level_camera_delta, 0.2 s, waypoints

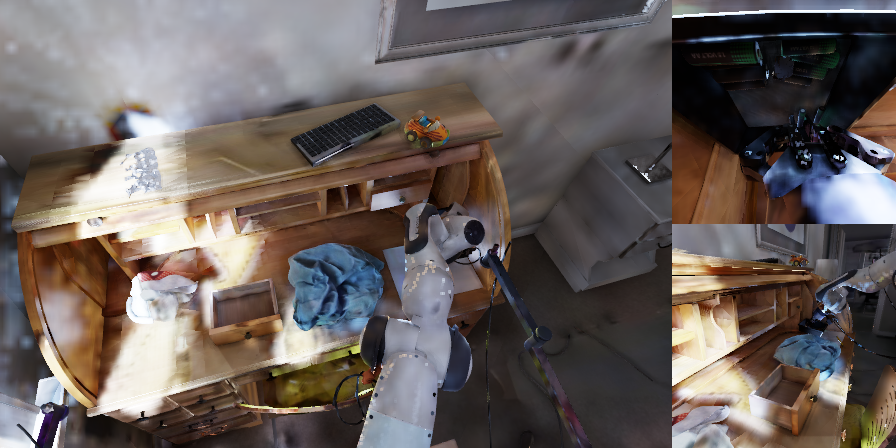R 306 1103 803, -20 77 60, -96 -5 -26, 18. Camera 1334, 0 80 60, 100 -1 0

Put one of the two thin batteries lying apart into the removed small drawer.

R499506492499500498501
